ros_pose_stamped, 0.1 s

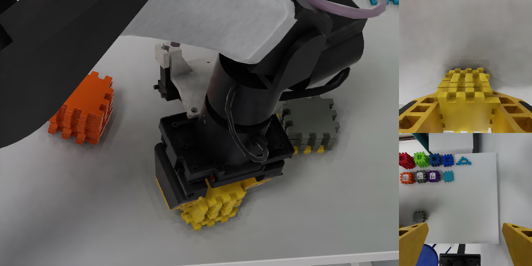R 276 -352 301, 46 1 -89, 0 -100 -2, 94. L 157 8 27, 0 -1 -100, 24 -97 1, 44. Camera -247 215 721, 54 -24 -81, -15 -97 19
right_pose: {position: {x: 0.2758, y: -0.3522, z: 0.3013}, orientation: {x: -0.972, y: 0.002, z: -0.235, w: 0.008}}
right_gripper: {position: 0.0939}
left_pose: {position: {x: 0.1572, y: 0.0082, z: 0.0275}, orientation: {x: 0.992, y: 0.123, z: 0.002, w: 0.005}}
left_gripper: {position: 0.0437}

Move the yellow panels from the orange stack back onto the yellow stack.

right_pose: {position: {x: 0.2758, y: -0.3522, z: 0.3016}, orientation: {x: -0.972, y: 0.001, z: -0.236, w: 0.008}}
right_gripper: {position: 0.0940}
left_pose: {position: {x: 0.1562, y: 0.0082, z: 0.0274}, orientation: {x: 0.992, y: 0.123, z: 0.002, w: 0.004}}
left_gripper: {position: 0.0569}
